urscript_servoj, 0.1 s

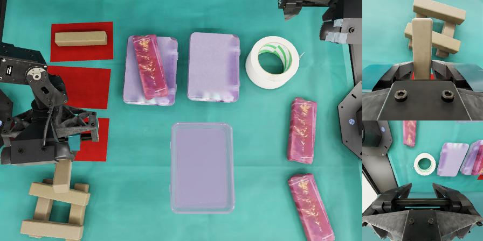R joints -36 -13 24 0 79 -124, 164 -232 193, 0 0 -100, 0 100 0, 65. L joints 7 -7 47 -40 64 112, -85 223 92, -58 4 -81, -11 99 13, 25. Camera -134 10 680, 21 -3 -98, 0 -100 3
servoj([-0.6229, -0.2197, 0.4148, -0.0086, 1.3799, -2.1715]) # right
rq_move(0) # right
servoj([0.1182, -0.1175, 0.8225, -0.6982, 1.1196, 1.9486]) # left
rq_move(156) # left

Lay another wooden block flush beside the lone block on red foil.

servoj([0.2093, -0.1815, 0.8321, -0.6248, 1.0956, 1.8067]) # left
rq_move(199) # left
